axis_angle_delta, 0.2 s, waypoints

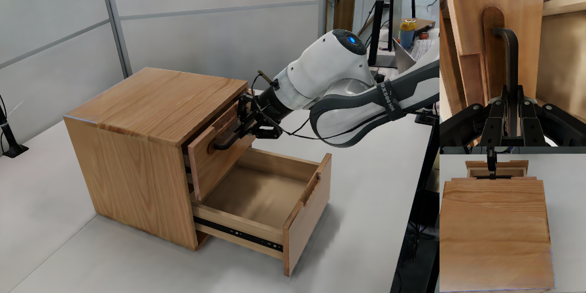R 596 38 273, 71 6 -71, -70 -5 -71, 14. Camera 128 733 765, 52 -67 -53, -82 -56 -9

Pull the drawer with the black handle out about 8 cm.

position: -3.6 -0.3 0.1; rotation: 0.92 0.38 0.13 0.2; gripper: 0.0
